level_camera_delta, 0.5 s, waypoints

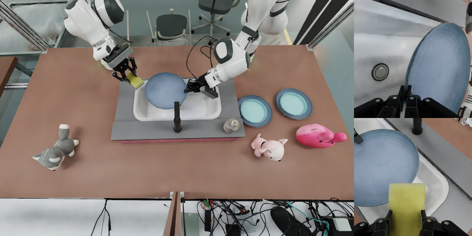R -248 617 445, 35 89 -29, -63 0 -77, 44. L 43 715 431, -72 69 -2, -69 -72 -3, 8. Camera 937, -2 94 34, 100 2 0

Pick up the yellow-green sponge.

R574496484505463500460 L501499500500500500492
